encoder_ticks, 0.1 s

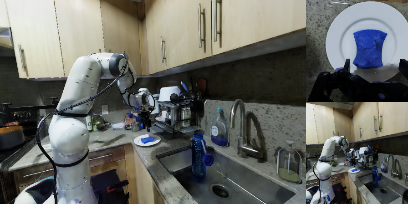R joints 14 22 25 -113 -13 132 47, 483 370 98, 0 0 -100, 3 100 0, 85. Camera 77 -565 453, 46 88 -12, 88 -47 -7
2207,2301,2331,762,1895,3555,2584,85

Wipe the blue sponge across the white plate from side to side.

done
